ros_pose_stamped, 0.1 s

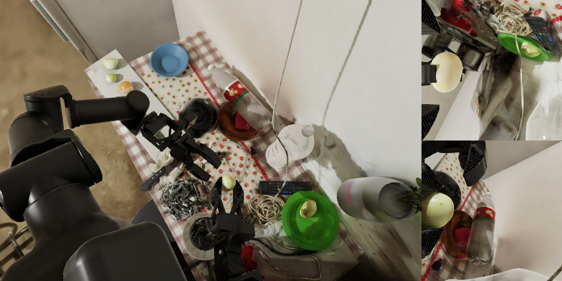R 292 73 220, 57 75 -34, 69 -66 -30, 44. L 276 122 217, 30 -95 -9, 44 5 90, 88. Camera 194 23 1063, 15 22 -96, 82 -57 0
right_pose: {position: {x: 0.2919, y: 0.0733, z: 0.2200}, orientation: {x: -0.783, y: -0.241, z: -0.466, w: 0.334}}
right_gripper: {position: 0.0436}
left_pose: {position: {x: 0.2764, y: 0.1220, z: 0.2171}, orientation: {x: 0.687, y: 0.271, z: -0.050, w: 0.672}}
left_gripper: {position: 0.0879}

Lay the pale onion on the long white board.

right_gripper: {position: 0.0000}
left_pose: {position: {x: 0.2862, y: 0.0961, z: 0.2160}, orientation: {x: 0.691, y: 0.266, z: -0.049, w: 0.671}}
left_gripper: {position: 0.0888}
